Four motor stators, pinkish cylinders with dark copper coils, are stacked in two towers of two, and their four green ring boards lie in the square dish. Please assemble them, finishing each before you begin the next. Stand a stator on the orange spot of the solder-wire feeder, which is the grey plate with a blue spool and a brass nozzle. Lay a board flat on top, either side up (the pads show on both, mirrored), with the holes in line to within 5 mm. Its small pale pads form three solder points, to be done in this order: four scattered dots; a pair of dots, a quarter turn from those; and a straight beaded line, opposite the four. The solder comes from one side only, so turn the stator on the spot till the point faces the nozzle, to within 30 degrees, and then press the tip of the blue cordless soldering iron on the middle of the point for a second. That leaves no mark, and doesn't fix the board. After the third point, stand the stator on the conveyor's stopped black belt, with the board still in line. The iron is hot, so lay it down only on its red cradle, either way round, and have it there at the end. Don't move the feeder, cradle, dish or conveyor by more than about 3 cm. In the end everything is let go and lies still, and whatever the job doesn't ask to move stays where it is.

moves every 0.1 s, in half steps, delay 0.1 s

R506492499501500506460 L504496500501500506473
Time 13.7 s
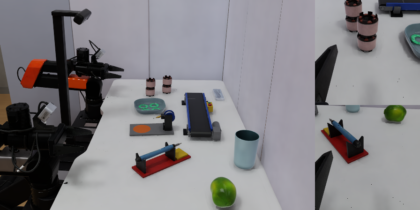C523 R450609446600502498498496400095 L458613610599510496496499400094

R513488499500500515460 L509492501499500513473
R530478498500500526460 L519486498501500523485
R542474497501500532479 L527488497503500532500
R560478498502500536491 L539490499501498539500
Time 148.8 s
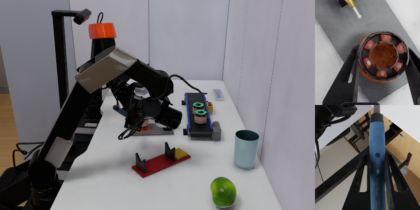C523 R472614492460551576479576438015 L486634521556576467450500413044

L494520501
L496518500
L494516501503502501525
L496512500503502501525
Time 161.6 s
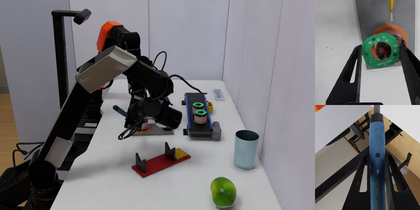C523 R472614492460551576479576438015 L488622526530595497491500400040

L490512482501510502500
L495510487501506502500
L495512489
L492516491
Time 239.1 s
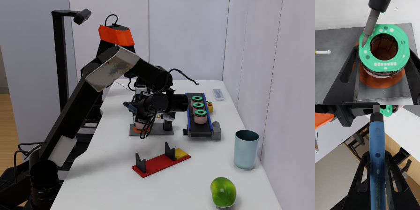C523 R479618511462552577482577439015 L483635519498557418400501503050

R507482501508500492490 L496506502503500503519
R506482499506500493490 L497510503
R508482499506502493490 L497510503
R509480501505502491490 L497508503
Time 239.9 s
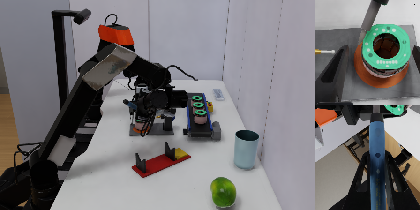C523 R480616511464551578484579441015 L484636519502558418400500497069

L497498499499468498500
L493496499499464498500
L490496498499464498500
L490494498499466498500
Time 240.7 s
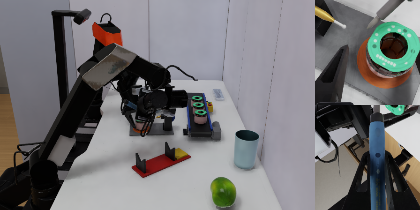C523 R480615511464551578485579441015 L485636520545558432416500445069

L491496495500466500500
L491498495500466500500
L491498495500466500500
L492498492499466498500
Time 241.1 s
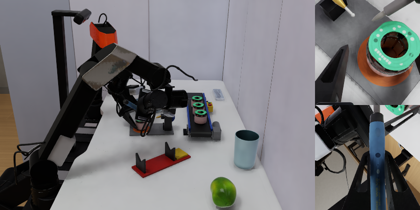C523 R480615511464551578485579441015 L485636521561558446434500425069

L492502492500466500500
L492504492500466500500
L493504494500466500500
L493504494500466500500
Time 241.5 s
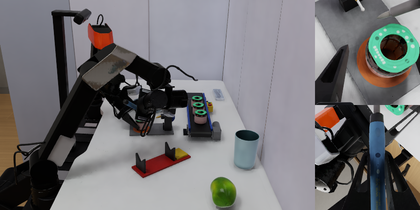C523 R480615511464551578485579441015 L485635522574557464457499410069

L493504494503464501500
L495504493503472501500
L496504491502482499500
L498504494502492499488
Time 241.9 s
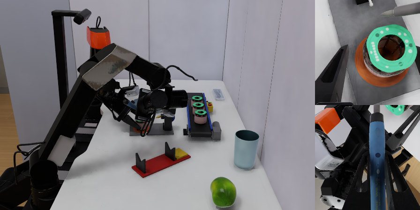C523 R480615511464551578485579441015 L485635522579558479475499403069

L497504497502498499488
L497502499500500500493
hold
hold
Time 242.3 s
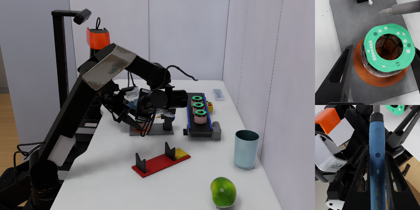C523 R480615511464551578485579441015 L485636521579558482477500403058

hold
L499500498500500500477
L499500498500500500477
L500500500500500500487
L501500502500500500493
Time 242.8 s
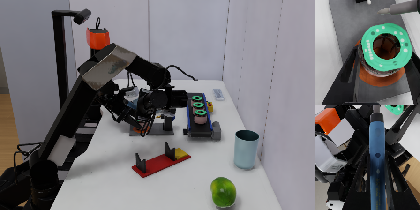C523 R480615511464551578485579441015 L485636521579558481477500403044

L500500500500500500493
L500500500500500500493
R492494486 L500496500
R485486474497498499490 L500492500
R476484460 L500488500
R471490453 L500484500
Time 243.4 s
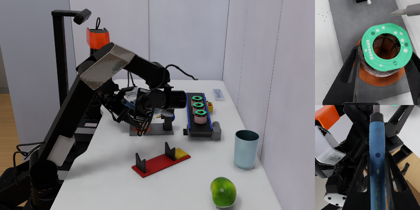C523 R477613507464551578486580441015 L485636521579558482477501403044

R481496467 L500478500
R492500486 L501472497
L502472495496506500490
L502474495496514500490
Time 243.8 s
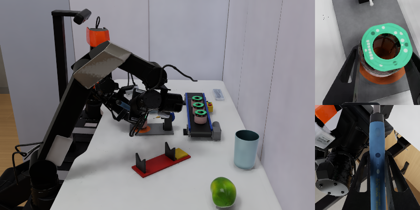C523 R475613503464551578485579441015 L484634521578559482476502403044

L503480497495526498490
L504484498495534498490
L506486504495534498490
L509484505495534498490
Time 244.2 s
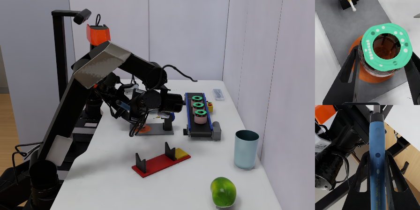C523 R475613503464552578485579440015 L483633520571560463453502412044

L510484504495536498490
L510484504495534498490
L510484504495534498490
L510484502495534498490
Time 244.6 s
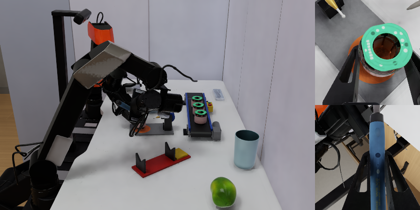C523 R475613503464552578485579440015 L482633519557560445430500428044

L512484503495534498490
L512486503497534497490
L513486505497534497490
L512486503497534497490
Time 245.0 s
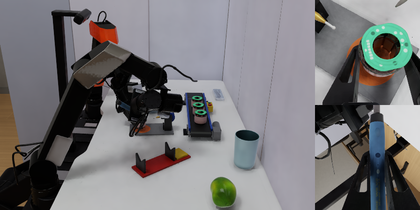C523 R475613503464552578485579440015 L482633519540560430413500450044

L512488503497534497490
L513486501495534498490
L513488501497534497490
L514492503499534498490
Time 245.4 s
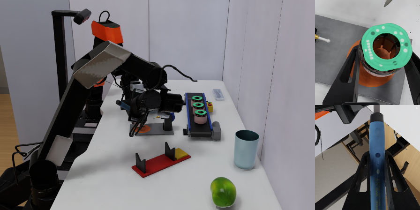C523 R475613503464552578485579440015 L481632519520559422403499475044

L513492501497536499490
L513492501497536499490
L515496500497526499490
L513500499497518499490
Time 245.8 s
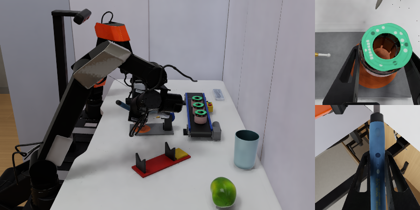C523 R475613503464552578485579440015 L482632519500559419400499500044

L508508499499510498490
L506514499
R507506512500500504490 L506512499
R511510521498500510490 L504506500
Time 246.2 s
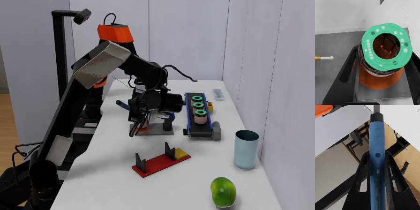C523 R475613503464552577485579440015 L482634519496559419400499504044

R515512524497500512490 L504502500
R513510521498500510490 L504500498
R510504513 L504498498
R507504512
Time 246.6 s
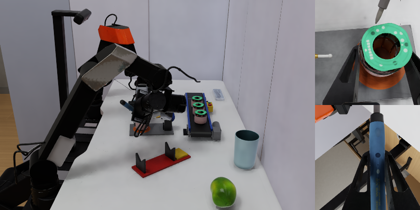C523 R477615507460551576481576438015 L483636519496559420400499504044

R507504512 L502498499
R506506515
R509506516 L502500499
R507504512
